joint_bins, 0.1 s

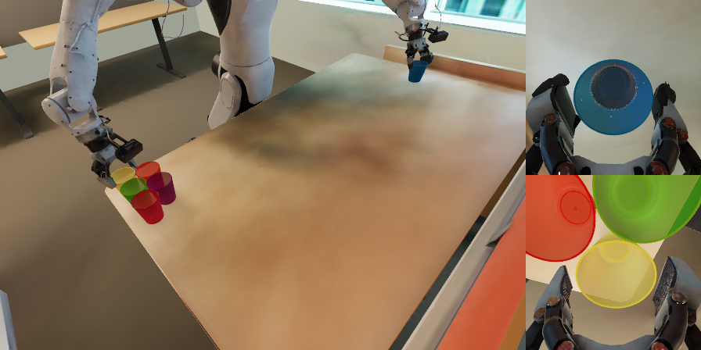R joints -101 12 43 -60 -15 -43 -2, 200 -705 71, 24 9 -97, 36 -93 0, 90. L joints 7 -33 39 -39 -6 -39 -11, 490 576 72, 47 -18 -87, -35 -94 0, 81. Camera 985 -779 616, -59 46 -67, 67 74 -8

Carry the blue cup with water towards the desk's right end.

128 128 128 128 128 128 128 192 128 128 128 128 128 128 128 143
